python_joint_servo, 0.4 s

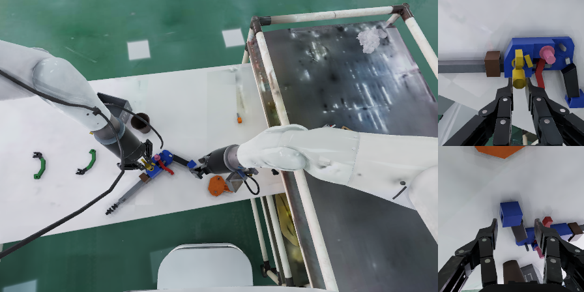R joints 77 -67 -92 81 -126 -39 -74, 314 38 55, 12 47 -88, -75 62 23, 46. L joints -108 63 126 -68 72 45 -167, 308 203 85, -13 -12 -98, 70 -72 0, 15. Camera 138 0 809, 32 -6 -95, -2 -100 5
right.servo_j([1.339, -1.167, -1.600, 1.412, -2.203, -0.678, -1.292])
right.gripper.move(0.046)
left.servo_j([-1.879, 1.107, 2.207, -1.181, 1.256, 0.786, -2.911])
left.gripper.move(0.015)

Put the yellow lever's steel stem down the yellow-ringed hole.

right.gripper.move(0.047)
left.servo_j([-1.878, 1.131, 2.263, -1.151, 1.193, 0.746, -2.877])
left.gripper.move(0.000)
